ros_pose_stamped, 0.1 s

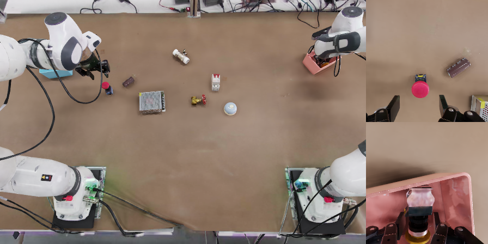R 626 -692 21, 0 -24 -97, 30 -93 23, 45. L 473 443 144, 1 -2 -100, 15 -99 3, 60. Camera -69 40 1031, 33 2 -94, 0 -100 -2
right_pose: {position: {x: 0.6261, y: -0.6920, z: 0.0213}, orientation: {x: 0.981, y: 0.152, z: -0.018, w: 0.120}}
right_gripper: {position: 0.0445}
left_pose: {position: {x: 0.4732, y: 0.4432, z: 0.1444}, orientation: {x: 0.997, y: 0.073, z: 0.003, w: 0.012}}
left_gripper: {position: 0.0599}

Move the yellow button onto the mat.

right_pose: {position: {x: 0.6258, y: -0.6922, z: 0.0214}, orientation: {x: 0.981, y: 0.152, z: -0.019, w: 0.119}}
right_gripper: {position: 0.0442}
left_pose: {position: {x: 0.4670, y: 0.4460, z: 0.1554}, orientation: {x: 0.997, y: 0.082, z: 0.000, w: 0.000}}
left_gripper: {position: 0.0602}
